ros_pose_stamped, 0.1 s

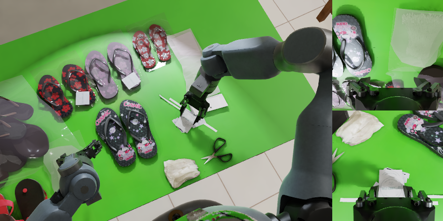R 418 -187 14, -20 37 -91, 88 47 0, 53. L 461 194 123, 55 0 -83, -1 100 0, 95. Camera 120 50 1199, 29 -14 -95, -44 -90 0
right_pose: {position: {x: 0.4180, y: -0.1871, z: 0.0140}, orientation: {x: -0.501, y: -0.838, z: -0.112, w: 0.186}}
right_gripper: {position: 0.0533}
left_pose: {position: {x: 0.4610, y: 0.1944, z: 0.1228}, orientation: {x: -0.005, y: 0.957, z: -0.001, w: 0.289}}
left_gripper: {position: 0.0953}

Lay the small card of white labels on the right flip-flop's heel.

right_pose: {position: {x: 0.4149, y: -0.1883, z: 0.0240}, orientation: {x: -0.502, y: -0.837, z: -0.108, w: 0.187}}
right_gripper: {position: 0.0464}
left_pose: {position: {x: 0.4609, y: 0.1946, z: 0.1227}, orientation: {x: -0.004, y: 0.957, z: 0.000, w: 0.289}}
